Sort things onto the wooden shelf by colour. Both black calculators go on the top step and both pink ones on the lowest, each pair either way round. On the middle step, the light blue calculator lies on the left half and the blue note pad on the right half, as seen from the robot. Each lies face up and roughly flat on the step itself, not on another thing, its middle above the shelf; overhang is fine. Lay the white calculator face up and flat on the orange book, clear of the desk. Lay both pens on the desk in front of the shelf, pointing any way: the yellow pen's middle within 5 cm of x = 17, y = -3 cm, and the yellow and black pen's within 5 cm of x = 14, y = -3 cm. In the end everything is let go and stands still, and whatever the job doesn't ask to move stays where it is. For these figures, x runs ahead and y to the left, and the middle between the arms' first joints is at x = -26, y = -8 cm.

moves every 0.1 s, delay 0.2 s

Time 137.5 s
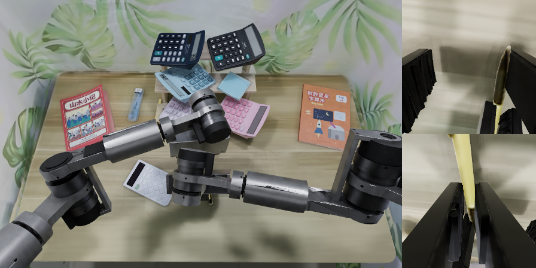C563 R505690315515588545401515504009e563610275 L497692325495600499599505511054e439620291

R498500498 L501499500500497500500
R498500498 L501500501500497500500
R497500498 L502499501501497499500
R496500498 L503499500501497499500
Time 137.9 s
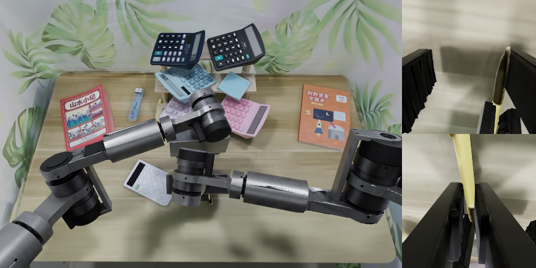C563 R505690315515588545401515504009e563610275 L497691325495600499599505511054e439620291

R498500498
R498500498
R498500498
R498500498
R497500498 L502499501500497500500
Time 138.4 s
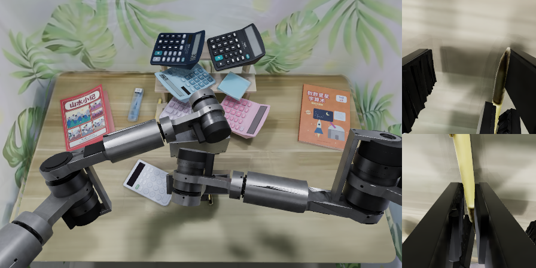C563 R505690315515588545401515504009e563610275 L497691325495600499599505511054e439620291

R497500498 L504499500500497499500
R498500498 L504499500500497499500
R498500498 L503499501500497500500
R497500499 L504499500500497500500
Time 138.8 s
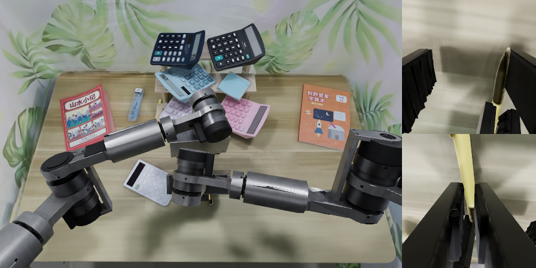C563 R506691315515588545401515504009e563610275 L497692325495600499599505512054e439620291

R497500498 L505499500501497499500
R497500498 L504499500501497499500
R497500498 L504499500500496499500
R498500498 L504499500500496499500
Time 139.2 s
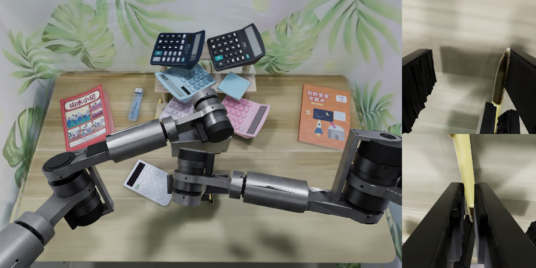C563 R506691315516588545401515505008e563610275 L497692325494600500599506512054e440620291

R487498493499500503493 L500500500500500500500
R497500498 L500500500500500500500
R496501496 L506497501501499497500
L498499500
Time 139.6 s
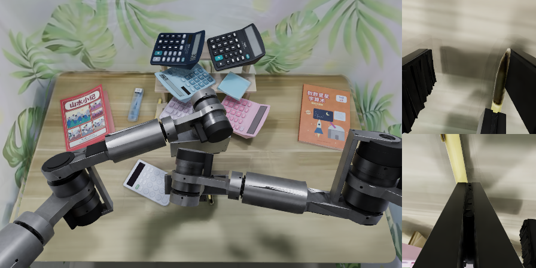C563 R503690313513589544401513504000e563610275 L498691325495600500599505514055e440620291

Le499501500
hold
hold
hold
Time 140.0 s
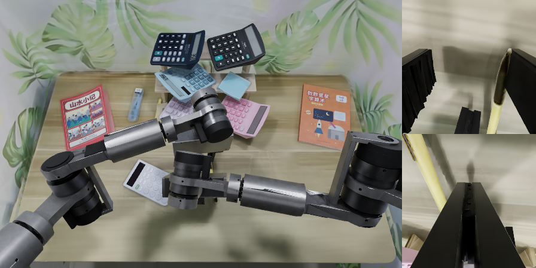C563 R502690312513589544401512504000e562610274 L500690326497600501599502514055e440620291

R500493500
R500485499
R502487500501497502514
R504490500501495504508
R508495501500494504504
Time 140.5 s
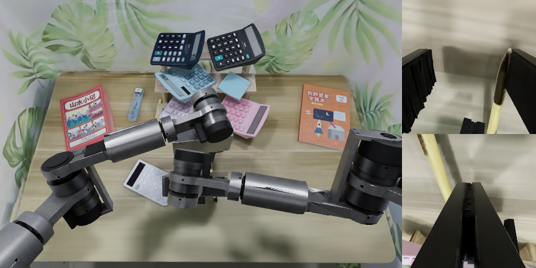C563 R502687312512589544401512503005e564610276 L500690326497600501599502514055e439620291

R509499502501493504505
R510500502501493504508
R509500501500493505507
R506500501500496503500
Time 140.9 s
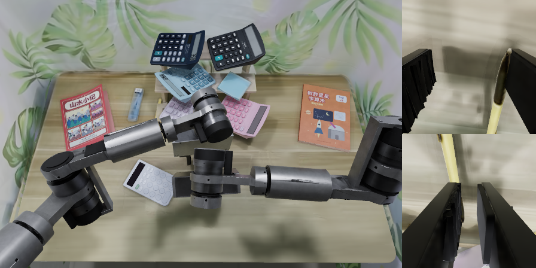C563 R505684313502589546400505494016e574612284 L500690326497600501599502514055e439620291

R505503501501497501506
R505505501501496502506
R505504500500497502500
R503504500
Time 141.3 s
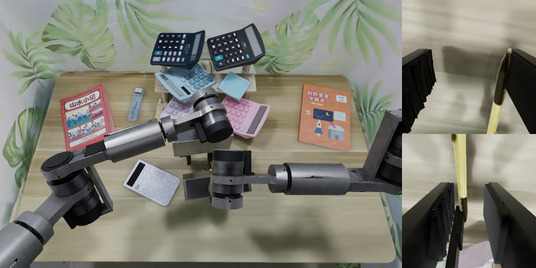C563 R507684313494588546401501486025e581614288 L500690326497600501599502514055e439620291

R501506500
R500506500
R500505500e500497502
R500503500e500496502
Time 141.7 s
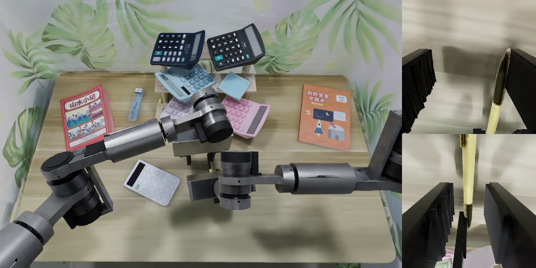C563 R509687313492589546401499484025e584616289 L500690326497600501599502514055e439620291

R500502501
R500503500
R501503500
R500503500
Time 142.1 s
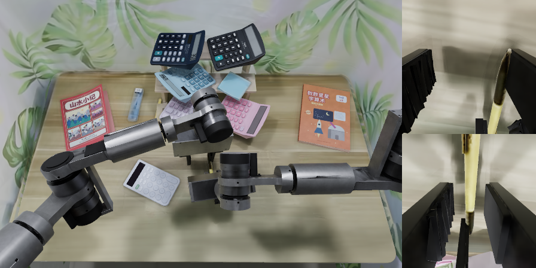C563 R509689313493589546401500484025e584615289 L499690326497600501599502514055e439620291

R500503500
R500503500
R500503500
R500502499
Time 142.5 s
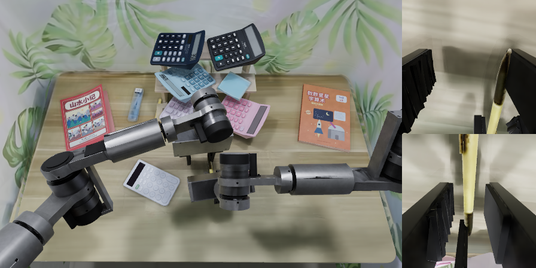C563 R509689313492589546401499485025e584616289 L499690326497600501599502514055e439620291

R500502500
R500502500
R500502500
R500502500
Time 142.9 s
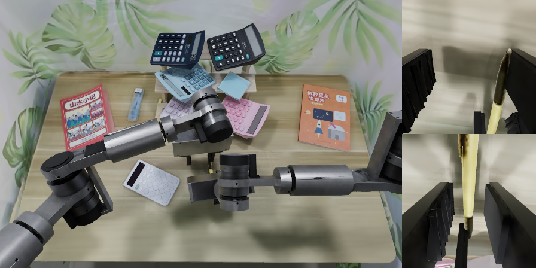C563 R509690313492589546401499485025e584616289 L499690326497600501599502514055e439620291

R500503500
R500503499
R500502499
R500502500
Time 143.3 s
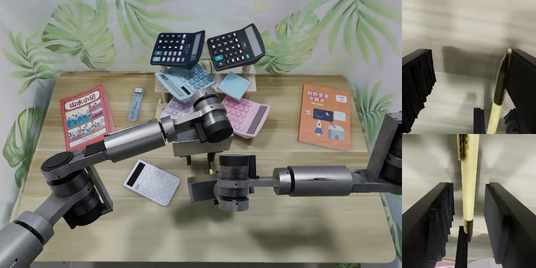C563 R509691313492589546401499485025e584617288 L499690326497600501599502514055e439620291

hold
hold
hold
hold
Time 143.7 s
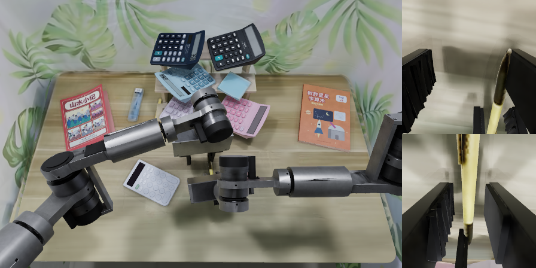C563 R509692313492589546401499485025e584617288 L500690326497600501599502514055e439620291

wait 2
R500500500500500500474
R500500500500500500474
R500500500500499500492
R500500500500499500492
R500500500500500500492
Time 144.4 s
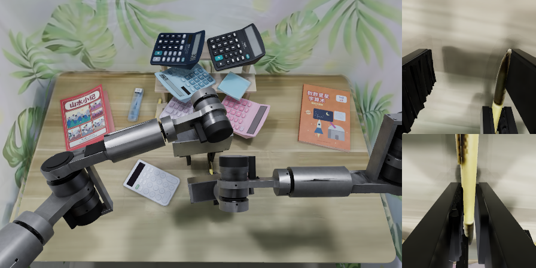C563 R509692313492589546401499485009e584617288 L499690326497600501599502515055e439620291

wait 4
R501500498
R501500495
R501501493
R501501493
R500501494
R500501494
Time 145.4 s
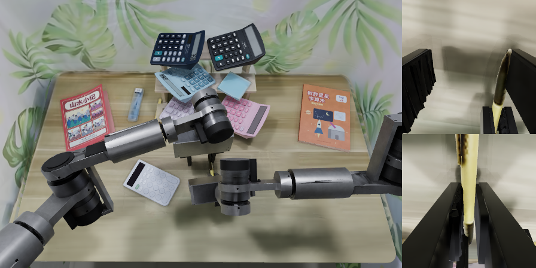C563 R509692312492588547401499486009e585617288 L500690325498600500599502514055e440620291

R498501494
R495500495500501500492
R494500496500502500492
R493500496499502500492 L499500502
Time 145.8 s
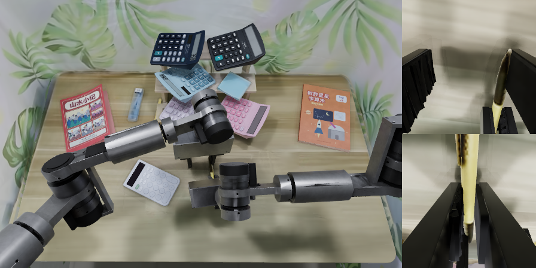C563 R509692311493588547401499487009e584618287 L500691323498600499599502513055e440621291

R492500496499502500492 L499500502
R492500497500502500492 L499500502
R493500496 L500499502
R493500496499502501492 L500499502
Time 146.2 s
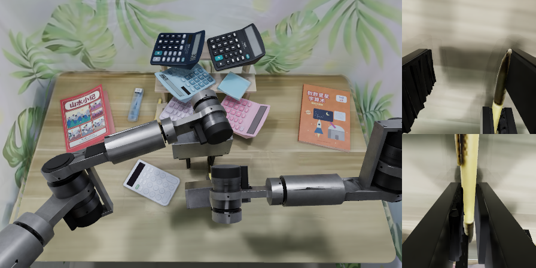C563 R508693310496588548401501490009e580618285 L499691323497600499599503510055e439621291

R494500497
R496500497 L500500502500496500500
R500500497500499500492 L500499502500496500500
R504500498500498501492 L500499502501496500500
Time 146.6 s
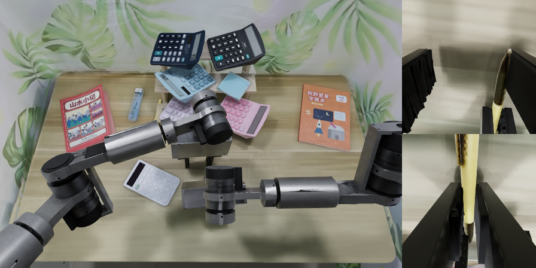C563 R507693310498588548400502492009e578618284 L498691323496600498600504509055e439621291

R507499499500497501492 L501499502501497500500
R509500499499497500492 L501499502
R505500498 L500500502
R503500499500499501492 L499500502
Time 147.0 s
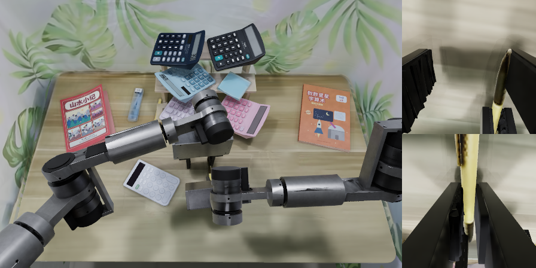C563 R508693310495588548401501488009e581618286 L500691323497600498599503512055e440620291

R503500499500498501492 L499499502
R499500498499500500492 L499499503
R494501497 L499500503
R492500496500502500492 L499500502
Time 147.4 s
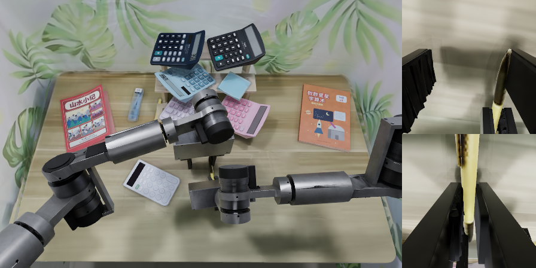C563 R509692310493588548401499487009e584618287 L500691323498600498599502513055e440620291

R492500496500502500492 L499500502
R493501496e491495497 L499500502
R494500496499502500492e492495498 L500499503
R493499497 L500499503
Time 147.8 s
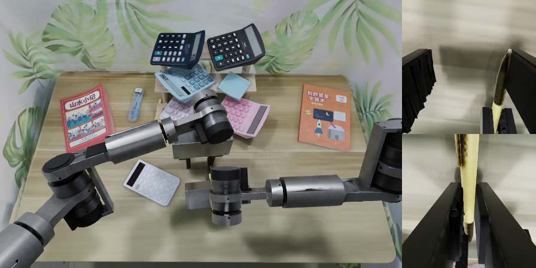C563 R508693310496587548401501490009e580618285 L499691323497600498599504510055e440621291

R494500496 L500499502501497500500
R495500496500501501492 L500499502501496500500
R496500497 L500499502501496500500
R498500497 L501499502501496499500
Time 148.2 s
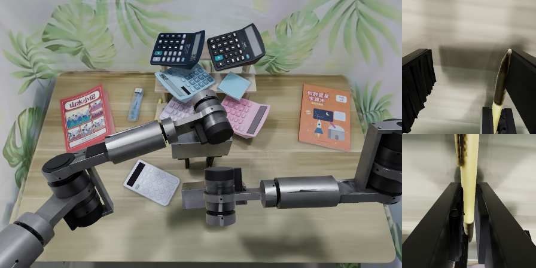C563 R507693310498588548400502492009e578617284 L498692323496600498600504509055e440621291

R500500497 L501499503501496499500
R501500497499499501492 L500499503501496500500
R501500497 L500499502501496500500
R501500498 L500500502501497500500
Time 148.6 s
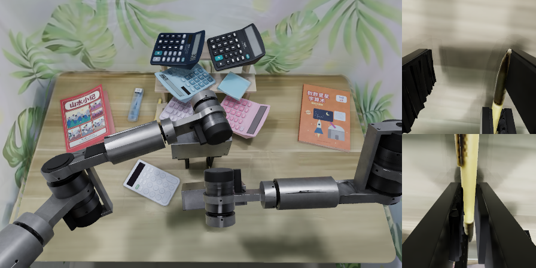C563 R507693310497587549400502491009e578617284 L499691323496600498600504509055e439621291

R500500497500499501492 L500499503
R500500497 L500499503
R501500498 L500500502
R501500497499499500492 L500499502
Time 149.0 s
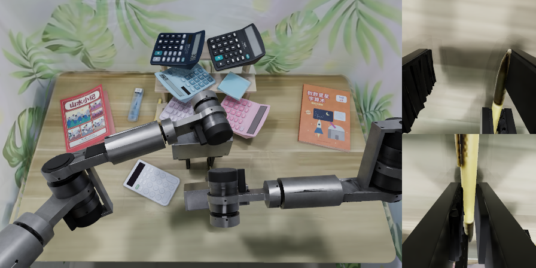C563 R508693310496587549400501490009e580617285 L499691323497600498599504510055e439621291

R500500497 L500499503
R501500498 L500500503
R501500498499499500492 L499499503
R501500497 L499499503
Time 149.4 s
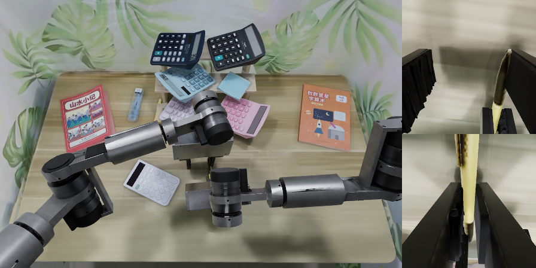C563 R508693310496587549401501490009e581617286 L500691323497600498599503511055e440621291

R501500497500499501492 L499500503
R501500498500498501492 L499500503
R502501498 L499499503
R501501498 L499499503
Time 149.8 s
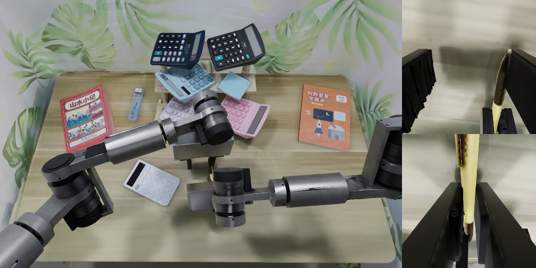C563 R509692309494587548401500488009e582617287 L500691323498600498599502511055e440621291

R499500498 L499500502
R499500497 L499500503
R499500497 L499499503
R500500500 L499499502
L499500503
R499500499 L499500503
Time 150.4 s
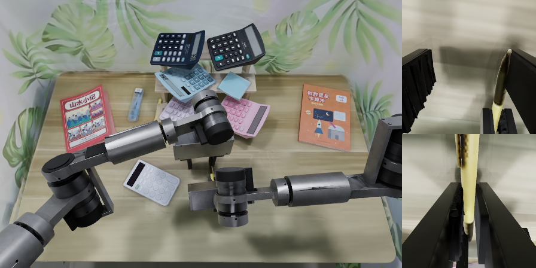C563 R509692310493587548401499488009e583617287 L500691323498600498599502512055e440621291

R499500500 L499499503
R499500500 L499499503
R499500501 L499500502
L499500502
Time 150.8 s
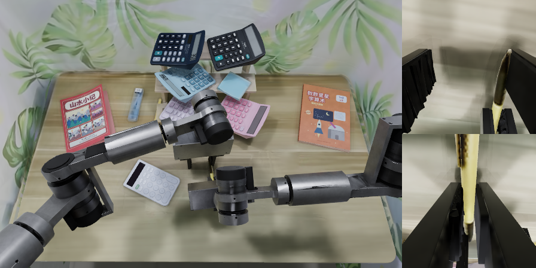C563 R509692310493587548401499487009e583617287 L500691323498600498599502513055e440621291

R500501500 L499500502
R499500501 L499499502
R499500501 L499499502
L500500502
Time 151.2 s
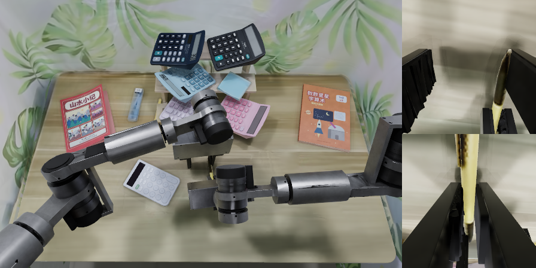C563 R509692310493588548401499487009e583617288 L500691324498600499599502513055e439621291

hold
hold
hold
hold
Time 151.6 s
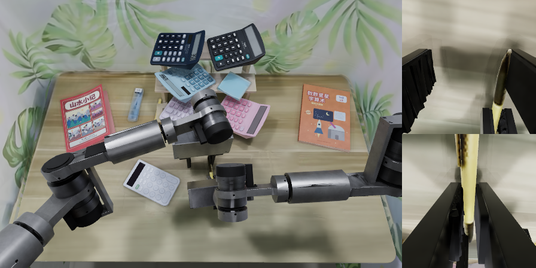C563 R509692311493588548401499487009e583617288 L500691324498600499599503513055e439621291

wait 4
R499500499500500503492 L499499501500499499500
R499499499500500505492 L499499501
R500499499499500506492 L499499502501499498500
R500499499499500507492 L500499502
R501499500499500506492 L499499501500500498500
R501499499498500506492
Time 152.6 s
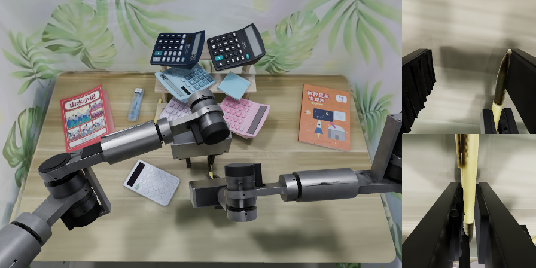C563 R508692311486587547401492486009e587618289 L499691324499600500599501513055e438621291

R500499499498500506492 L499499501501499498500
R500499500499500506492
R500499499499500506492 L499499501500499498500
R501499499499500506492 L500499501500500497500
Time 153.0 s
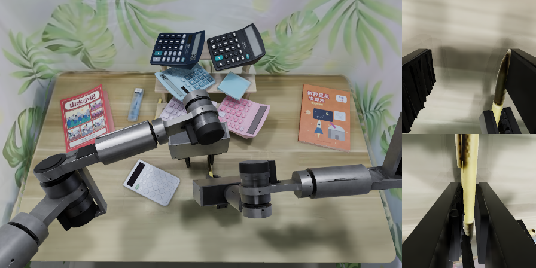C563 R508691311478586545403483485009e594619292 L499690324502600500599498513055e435622291

R500499500499500507492
R500500500499500507492 L499500501501499498500
R501500499499500506492
R501500499499500506492 L500500501500499498500
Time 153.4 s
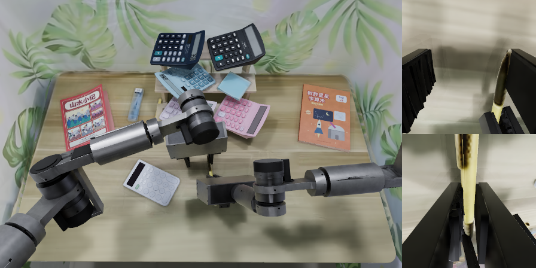C563 R508691311469584544405474484009e600620293 L499690324506600500599494512055e433623291

R500500500499500506492
R500501499498500506492 L499500501501499498500
R500500499498500506492 L500500501501500497500
R501500500499500506492
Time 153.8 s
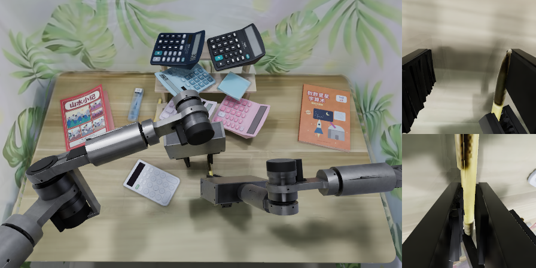C563 R508691311461581543408465483009e606622293 L499690324508600501599492512055e431624291

R501501500499500506492 L499501501500499498500
R500501499499500506492
R500500499499500507492 L500501501500499498500
R501500500498500507492e514499501
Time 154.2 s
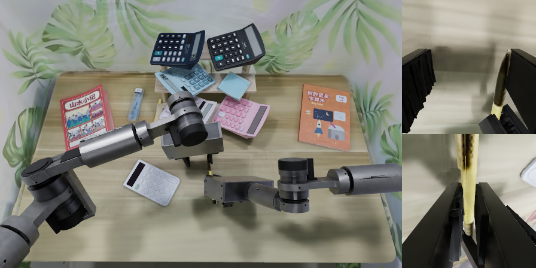C563 R508691311453578541412456483009e612623293 L499690324512599502599488510055e428625290

R501501499499500503492e507497502
hold
hold
hold
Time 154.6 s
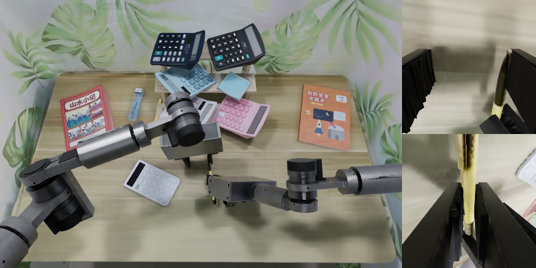C563 R508691311448575541415450483009e617623293 L499690324513599501599486510055e427626290

hold
R500500500499500500514
R500500500499500500512
hold
hold
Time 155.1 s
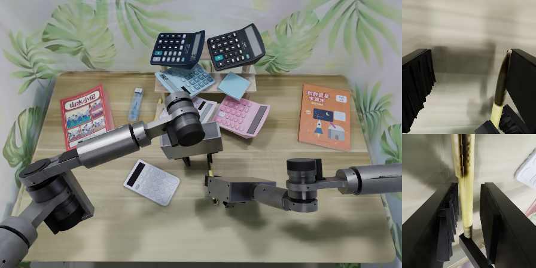C563 R508691310447575539415450483020e617623294 L499690325513599502598486511055e427626290

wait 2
R504494497
R508489494
R508487493501500498500
R507487493501501497500
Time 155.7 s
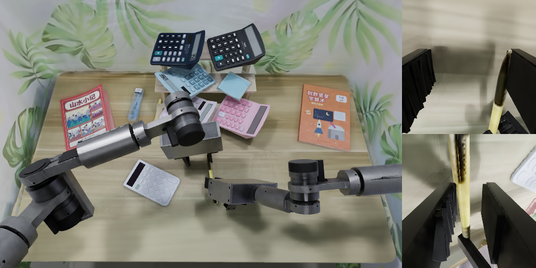C563 R508689308447575539415450483021e617623294 L499690325513599502598486511055e427626290

R502492495501501493494
R498497497501501488494
R495497497501501487494 L499501500500500501500
R495497497501501488495 L498503501500499503500
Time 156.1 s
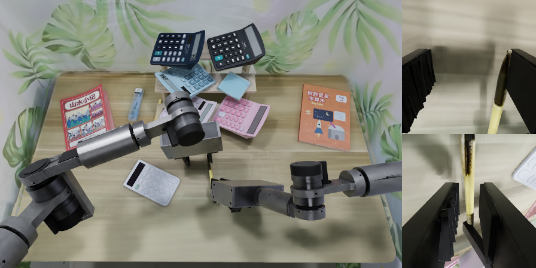C563 R512685306455580541411458484016e613620295 L499690325513599502598486511055e428626290

R495497497501501488500 L498504502499499505500
R495498498501501487500 L499504502499500505500
R494498497501501487495 L500503502500500505500
R495498497502501488495 L499504501500500505500
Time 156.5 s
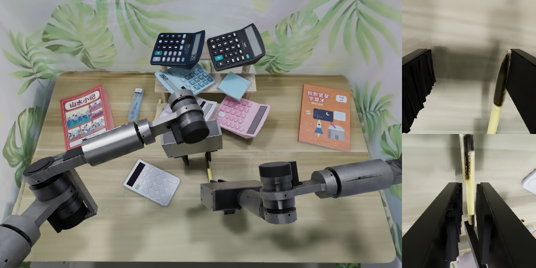C563 R511685305473586543404478486011e598616294 L498691326509600502599491514055e430624290

R495501496501501489494 L499503501499500504500
R496504495501501490500e472491490 L498503501499500504500
R497507495501500495500e484496493 L499502501
R499509496
